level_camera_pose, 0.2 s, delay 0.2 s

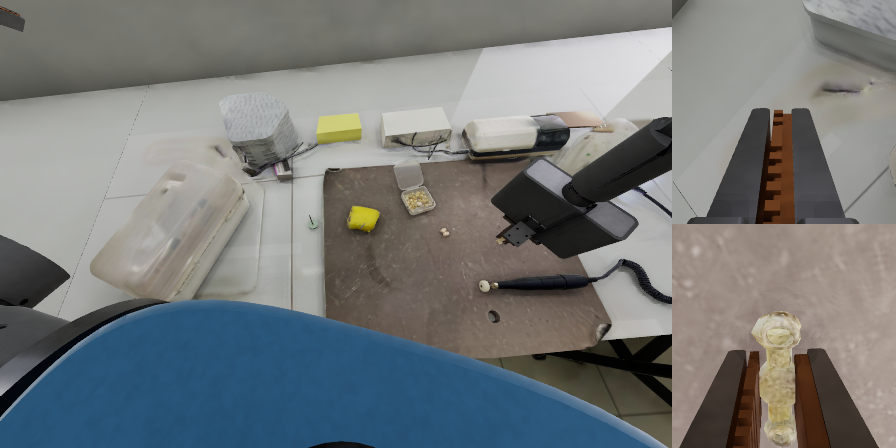R 306 428 161, -1 100 0, -60 0 80, 8. L -395 121 331, 16 76 63, 73 33 -59, 0. Base. Head 15 66. Camera 486, -5 91 41, 100 6 0
R576607290499600500440500580008 L401530333516576563573533441000 B500500500 E500500

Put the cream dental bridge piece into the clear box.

R577597290499600500440500580002 L401530333516576562573533440000
